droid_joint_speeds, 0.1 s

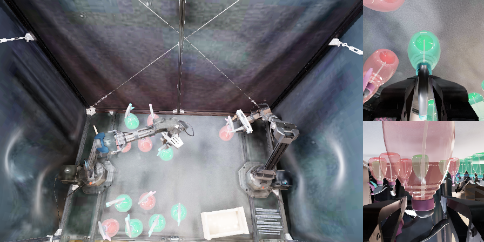R joints -96 22 27 59 97 39, 281 -311 127, -37 89 -25, -93 -37 6, 46. L joints 23 27 -23 -6 101 -24, 143 67 155, -19 21 -96, -70 -71 -1, 16. Camera -229 8 1245, 44 -2 -90, 2 -100 3

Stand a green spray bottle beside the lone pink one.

[-0.06, 0.02, -0.08, -0.05, 0.06, 0.03, 0.26, -0.01, -0.01, -0.05, 0.03, 0.03, -0.03, 1.00]
